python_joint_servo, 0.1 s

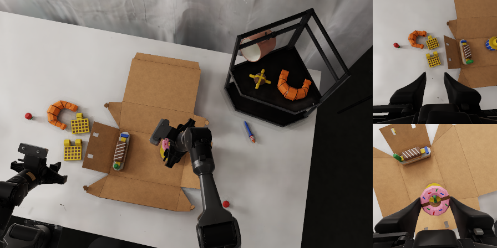R joints 26 110 -91 20 64 -60, 370 -68 124, 6 34 -94, 97 -24 -3, 66. L joints -1 52 -35 -5 46 6, 223 281 162, 50 -3 -86, -7 -100 0, 43. Camera 122 -165 1272, 27 6 -96, 21 -98 0
right.servo_j([0.446, 1.919, -1.582, 0.349, 1.117, -1.051])
right.gripper.move(0.066)
left.servo_j([-0.023, 0.906, -0.608, -0.093, 0.805, 0.104])
left.gripper.move(0.043)

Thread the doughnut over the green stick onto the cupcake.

right.servo_j([0.449, 1.941, -1.522, 0.375, 1.043, -1.089])
right.gripper.move(0.025)
